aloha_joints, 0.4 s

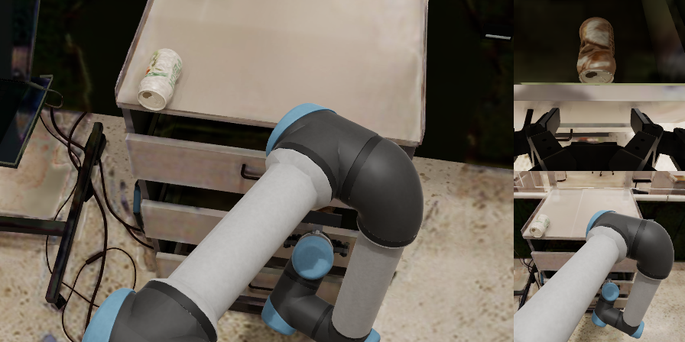R joints -208 5 97 -227 -75 -20, 591 -90 391, 61 -4 -79, -6 -100 0, 82. Camera -247 -56 1764, 59 7 -80, 12 -99 0
[-3.630, 0.079, 1.697, -3.959, -1.313, -0.351, 0.96]

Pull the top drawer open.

[-3.651, 0.016, 1.928, -4.132, -1.284, -0.288, 0.95]
